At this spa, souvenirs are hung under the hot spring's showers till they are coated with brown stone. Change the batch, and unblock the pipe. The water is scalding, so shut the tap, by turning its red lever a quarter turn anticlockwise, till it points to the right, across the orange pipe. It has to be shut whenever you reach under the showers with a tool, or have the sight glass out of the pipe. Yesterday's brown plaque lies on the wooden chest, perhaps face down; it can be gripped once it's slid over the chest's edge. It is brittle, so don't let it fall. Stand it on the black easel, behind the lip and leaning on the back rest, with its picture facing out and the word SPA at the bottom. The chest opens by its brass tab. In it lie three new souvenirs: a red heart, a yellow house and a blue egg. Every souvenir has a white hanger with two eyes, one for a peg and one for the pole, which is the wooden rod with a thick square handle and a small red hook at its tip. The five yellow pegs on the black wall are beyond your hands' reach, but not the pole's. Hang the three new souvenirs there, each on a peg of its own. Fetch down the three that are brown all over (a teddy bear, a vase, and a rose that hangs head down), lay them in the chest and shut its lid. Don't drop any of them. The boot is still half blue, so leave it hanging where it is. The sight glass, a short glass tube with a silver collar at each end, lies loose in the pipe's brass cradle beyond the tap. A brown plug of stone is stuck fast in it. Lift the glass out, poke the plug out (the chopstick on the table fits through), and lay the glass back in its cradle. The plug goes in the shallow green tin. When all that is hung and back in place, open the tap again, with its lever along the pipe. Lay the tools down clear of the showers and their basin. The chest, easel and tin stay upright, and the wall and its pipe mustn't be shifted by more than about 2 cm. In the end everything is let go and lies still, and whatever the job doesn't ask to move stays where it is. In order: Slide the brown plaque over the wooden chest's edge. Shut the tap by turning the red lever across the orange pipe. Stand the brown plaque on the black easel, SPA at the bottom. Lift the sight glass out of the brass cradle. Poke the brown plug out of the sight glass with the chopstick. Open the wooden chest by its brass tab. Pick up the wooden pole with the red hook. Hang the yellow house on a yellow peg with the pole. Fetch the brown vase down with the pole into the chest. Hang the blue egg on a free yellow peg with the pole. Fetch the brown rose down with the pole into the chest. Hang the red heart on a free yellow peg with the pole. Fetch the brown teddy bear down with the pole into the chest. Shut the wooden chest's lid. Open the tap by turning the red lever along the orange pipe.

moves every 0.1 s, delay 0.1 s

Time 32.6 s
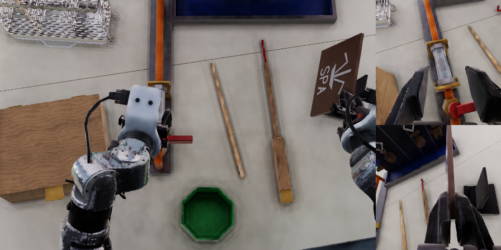C572 R565701328500548588593533482006e579687246 L486709326517564575598496480042e459697261

R523500498494506495495 L497517503488494502500e502490508
R520500498497504497495e499503500 L496515503490494501500e498491506
R518502497499503498495e498507499 L497512502492495499500
R519499499500503498495 L500510502493495498500
R519497499501503498495 L499509502493495499500
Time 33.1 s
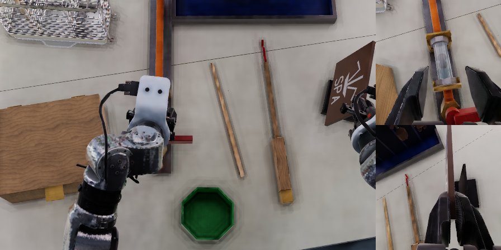C572 R570704327505555583593527477006e579687247 L486714328509573567599499487042e462692264

R518499498500503498495 L499508502493495499500
R517498499501504498495 L498508502494495499500
R514496500501503498495e499503500 L498506501496496498500
R513495500501503498495e498503501 L498504500498498498500
R511495500501503499495 L498502500
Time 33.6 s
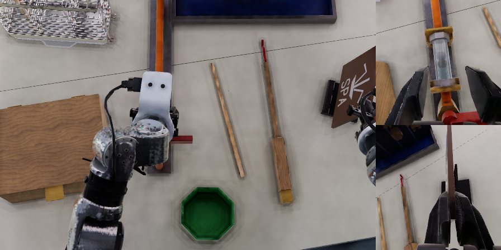C572 R573705327506556583593526476006e579687246 L486717328507578563600499491042e464690266

R511495500501503499495 L498501500
R509495500501503499495 L497501500
R509495500501503499495 L497501500
R507496500 L497501500
R505498500 L498501500
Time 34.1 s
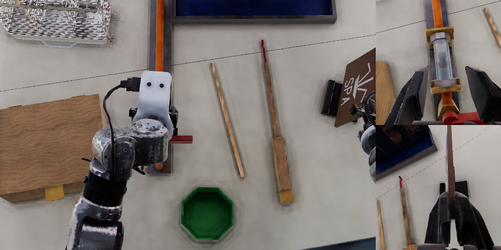C572 R574704327507555583593526475006e578688247 L486717328507578562600498492042e464690266

R504499500
R502499500
hold
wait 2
R498504501 L499509506497495500500
R497508501501499501495 L499515510494492500500
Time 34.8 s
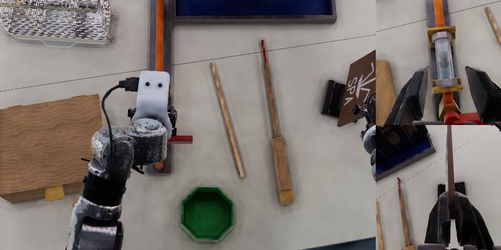C572 R575704327508555583593526474006e578688247 L485717329506578562600498493042e464690266

R496510501 L498517511494491500500
R495513501 L500516509496495500500
R495512501 L500514508498497500500
R495512500 L501511508
R496509500 L501508505
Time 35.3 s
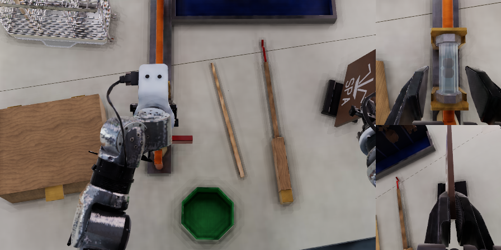C572 R575707327508554584593526474006e577690246 L484724333501582557600497502042e466686269

R496509500 L501506505
R496509500 L502505505
R496510500 L502506506
R496510500 L502506506
R496509500 L502505505
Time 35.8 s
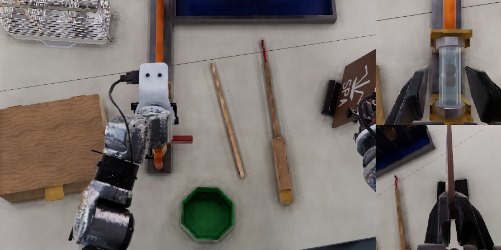C572 R574709327508554584593526474006e577691246 L484727334501583556600497503042e468684269

R496507500 L501503503
R497505499 L501501502
R497504499 L502499502
R497504499 L502498501
R497504499 L502498501
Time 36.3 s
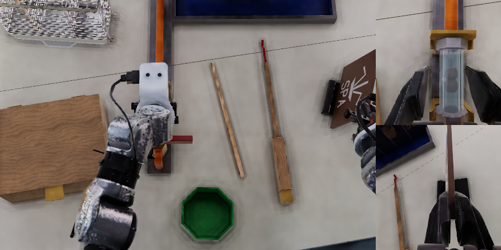C572 R574711327508554584593526474006e576691246 L484728335501583556600497503042e469683270

R498503500 L502498501
R498502500 L502499501
L502499501
hold
hold
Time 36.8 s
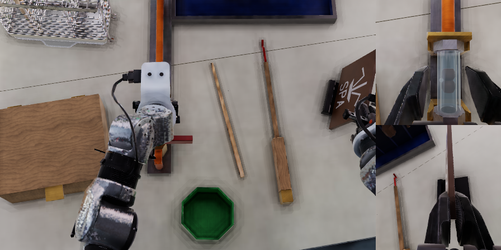C572 R573711327508554584593526474006e576692246 L485728335501582557600498502043e469683270

hold
R499500500500500500519 L500500500500500501460
R499500500500500500519 L500500500500500501460
R499494490500500500514 L500500500500500500471
R499488481 L500500500500500499478
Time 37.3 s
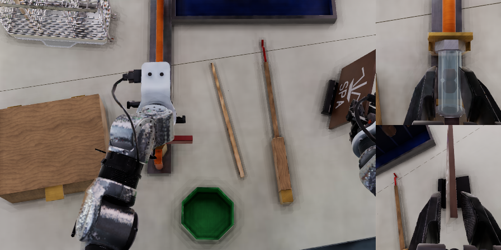C572 R573712327508554584593526474023e576692245 L485728335500582557600499502023e469683270

R498482475 L500500500500500500478
R498477475 L500500500500500500478
R485482480501495497500
R473489483501490494500
R463496489501486491500e495508500
